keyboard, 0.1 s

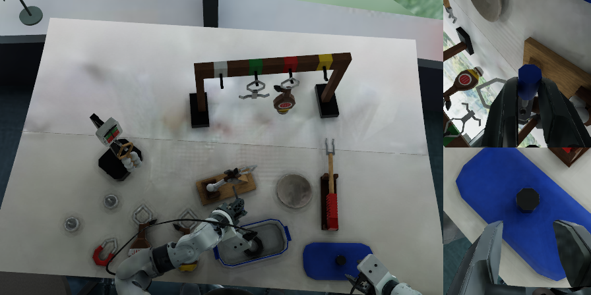R 348 1075 88, -44 76 47, 72 -1 69, 45. L 54 1042 253, 48 64 60, -68 70 -21, 15. Camera 1132, 1 93 37, 100 -1 0

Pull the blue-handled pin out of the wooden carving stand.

L> x13
